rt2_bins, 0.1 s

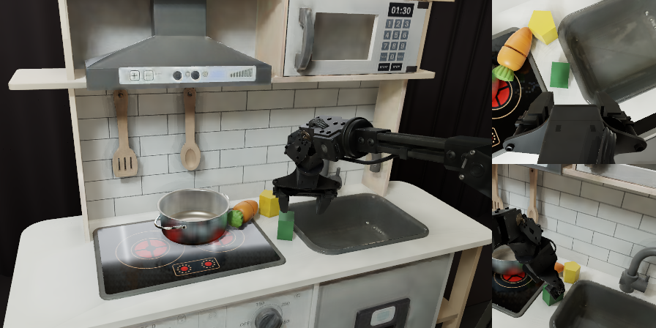R 314 -10 81, 40 -22 -89, -45 -89 2, 47. Camera -188 336 384, 84 -40 -37, -42 -91 4

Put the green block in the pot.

0 132 128 126 128 126 126 30
